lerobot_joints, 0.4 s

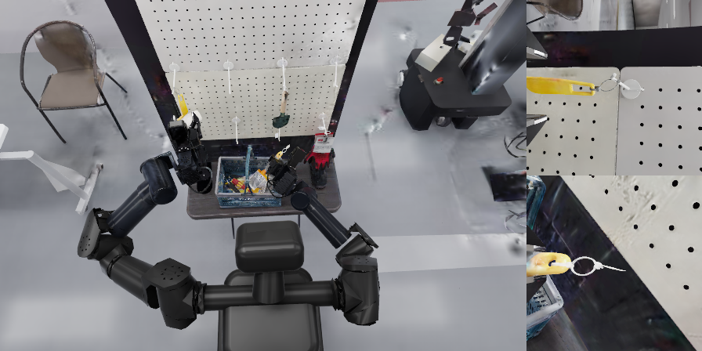R joints -26 -18 41 -92 -81 6 -51, 591 -46 243, 82 15 -55, -24 -79 -57, 22. L joints -50 56 -31 -130 92 33 74, 546 256 604, 98 19 -10, 19 -98 0, 53. Camera -81 -1 1400, 46 1 -89, -2 -100 -2
{"right_j1.pos": -26.3, "right_j2.pos": -17.5, "right_j3.pos": 41.4, "right_j4.pos": -91.9, "right_j5.pos": -81.3, "right_j6.pos": 5.6, "right_j7.pos": -51.0, "right_grip.pos": 20, "left_j1.pos": -50.2, "left_j2.pos": 56.0, "left_j3.pos": -30.8, "left_j4.pos": -129.7, "left_j5.pos": 92.4, "left_j6.pos": 32.8, "left_j7.pos": 74.1, "left_grip.pos": 50}

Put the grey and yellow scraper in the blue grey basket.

{"right_j1.pos": -25.9, "right_j2.pos": -6.1, "right_j3.pos": 38.9, "right_j4.pos": -72.2, "right_j5.pos": -88.1, "right_j6.pos": 1.0, "right_j7.pos": -39.3, "right_grip.pos": 0, "left_j1.pos": -50.2, "left_j2.pos": 56.4, "left_j3.pos": -30.6, "left_j4.pos": -129.8, "left_j5.pos": 92.1, "left_j6.pos": 32.8, "left_j7.pos": 73.7, "left_grip.pos": 51}
